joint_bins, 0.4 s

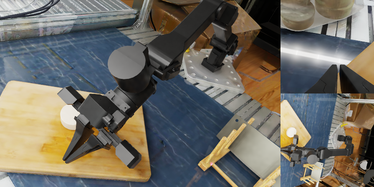R joints 9 151 122 -10 5 -5, 676 89 58, 78 3 -62, 14 -98 12, 3. Camera 832 291 427, -66 -45 -61, -70 67 27

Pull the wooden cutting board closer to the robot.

133 155 155 126 132 127 14
